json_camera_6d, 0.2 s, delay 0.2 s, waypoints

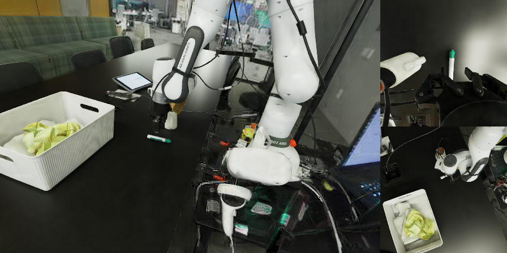R -147 24 907, -14 84 52, -20 49 -85, 67. Camera 575, 14 -84 -53
{"arm": {"position": [-0.147, 0.024, 0.907], "rotation": [0.970, 0.220, -0.100, -0.199, 0.495, -0.846], "gripper": 0.067}}

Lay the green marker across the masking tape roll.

{"arm": {"position": [-0.151, 0.045, 0.923], "rotation": [0.973, 0.210, -0.095, -0.191, 0.499, -0.846], "gripper": 0.068}}
